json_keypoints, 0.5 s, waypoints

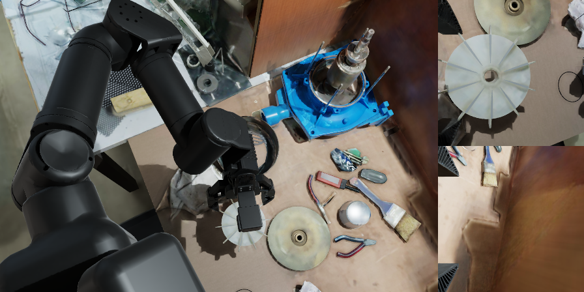R 485 -321 183, 78 24 -58, 29 -96 -1, 108. L 263 101 70, -9 -28 -96, -96 28 1, 107. Camera 171 21 1064, 10 23 -97, 91 -41 0
{"right": {"points": [391.8, -350.0, 252.5, 466.2, -259.5, 183.4, 503.6, -381.9, 181.8]}, "left": {"points": [274.2, 134.4, 184.2, 202.1, 118.4, 70.2, 324.4, 83.2, 68.9]}}

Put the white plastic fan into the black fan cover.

{"left": {"points": [345.5, 207.2, 221.8, 299.8, 240.3, 102.0, 378.0, 159.9, 102.4]}}
